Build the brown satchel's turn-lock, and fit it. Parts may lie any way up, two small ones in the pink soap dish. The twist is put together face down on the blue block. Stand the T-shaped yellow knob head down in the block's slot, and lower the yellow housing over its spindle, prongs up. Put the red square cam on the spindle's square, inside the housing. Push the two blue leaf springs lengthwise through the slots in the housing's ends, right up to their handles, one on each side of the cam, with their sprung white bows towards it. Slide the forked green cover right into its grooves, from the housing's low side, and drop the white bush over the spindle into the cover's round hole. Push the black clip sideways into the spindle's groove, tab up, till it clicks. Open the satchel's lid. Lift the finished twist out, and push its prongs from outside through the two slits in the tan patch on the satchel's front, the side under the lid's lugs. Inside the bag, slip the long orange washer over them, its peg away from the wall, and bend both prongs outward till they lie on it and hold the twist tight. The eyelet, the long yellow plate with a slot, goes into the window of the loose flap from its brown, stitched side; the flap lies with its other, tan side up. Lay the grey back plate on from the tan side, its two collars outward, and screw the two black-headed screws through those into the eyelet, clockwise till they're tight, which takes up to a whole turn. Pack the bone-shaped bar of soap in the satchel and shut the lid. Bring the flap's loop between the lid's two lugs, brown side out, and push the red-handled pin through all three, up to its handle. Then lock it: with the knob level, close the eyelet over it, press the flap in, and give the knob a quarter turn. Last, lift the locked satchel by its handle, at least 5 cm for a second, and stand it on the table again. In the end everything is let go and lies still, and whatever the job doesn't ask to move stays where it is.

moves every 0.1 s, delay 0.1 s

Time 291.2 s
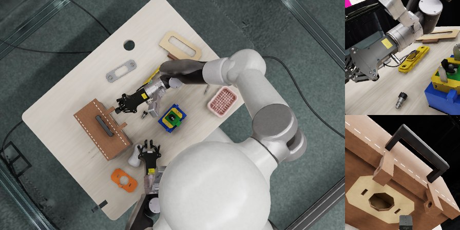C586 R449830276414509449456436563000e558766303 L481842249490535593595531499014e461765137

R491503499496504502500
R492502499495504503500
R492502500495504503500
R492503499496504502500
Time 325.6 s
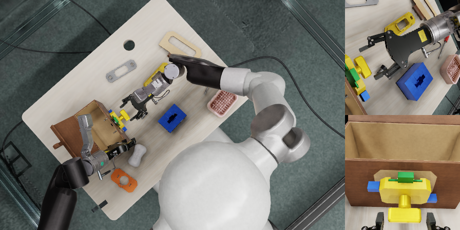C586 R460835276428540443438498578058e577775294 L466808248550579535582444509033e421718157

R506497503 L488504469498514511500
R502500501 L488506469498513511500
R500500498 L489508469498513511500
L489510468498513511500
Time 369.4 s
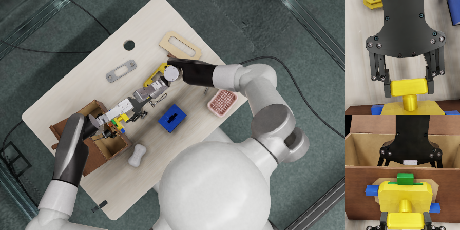C586 R456836272424527440438500578048e569772298 L442836263512599508558499418069e422735189

L485463492
L484463493
L480468489502498498500
L475471485504498496500
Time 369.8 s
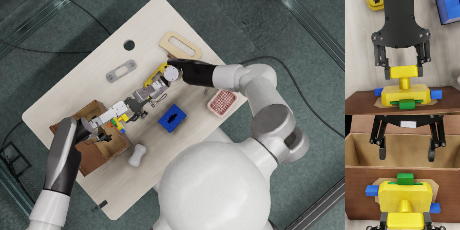C586 R456836272424527440438500578048e569772297 L439822260513599508558499418069e420728182

L470474480505498495500
L470474481505498494500
L478486487502498497500
L487496494
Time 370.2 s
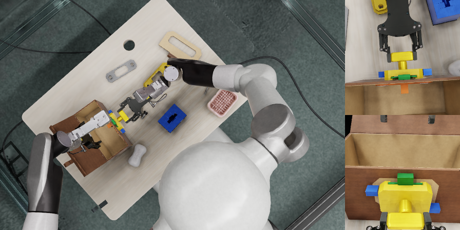C586 R456836272424527440438500578048e569772297 L431812255522597515558500419069e419723171

L495501497
L495501497
L495501497
L495501497
L495501497
L496501497
L498501498
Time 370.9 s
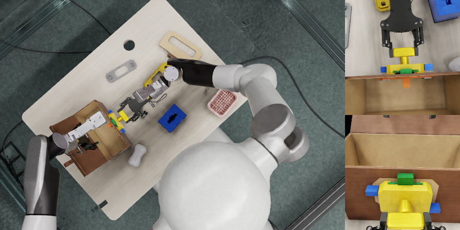C586 R456836272424527440438500578048e569772297 L430811254521597515558500419069e419723169

hold
hold
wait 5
R500500500500500500514
R500500500500500500513
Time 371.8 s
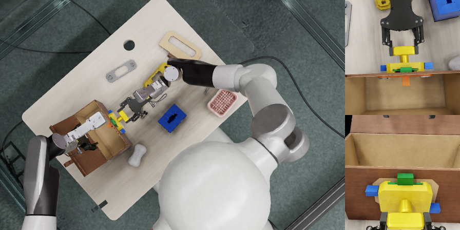C586 R456836272424527440438500578048e569772297 L429812253521597515559500419069e419722169

R500500500500500500511
hold
hold
hold
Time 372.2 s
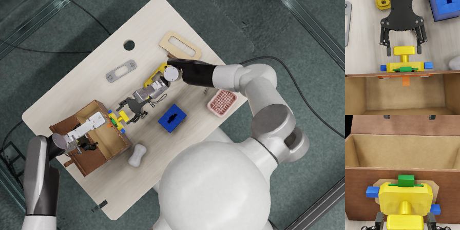C586 R456835272424527440438500578059e569772298 L429812254521597515559500419069e419722169

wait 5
R510497508
R519494515
R525498524502500497500
R526502526505498495500
R525503528506498494500
